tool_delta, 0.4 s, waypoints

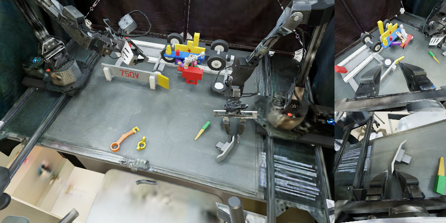R 243 693 378, -4 59 -81, -94 26 23, 21. L -96 526 657, 71 57 42, 51 0 -86, 45. Camera 708, -1 81 59, 100 1 0

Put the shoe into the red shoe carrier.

R500505498499499499501 L500500500500500500499
